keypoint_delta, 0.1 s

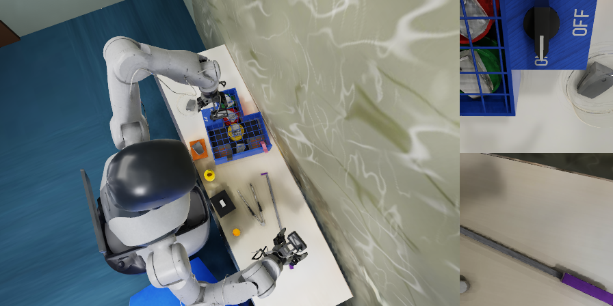R 266 1151 -63, 66 57 48, 61 -3 -79, 115. L -72 1179 516, 6 99 -15, -96 1 -28, 115. Camera 1360, 1 97 25, 100 -1 0

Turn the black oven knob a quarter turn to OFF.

R496516531479483508487494553 L506538475506502534478503524
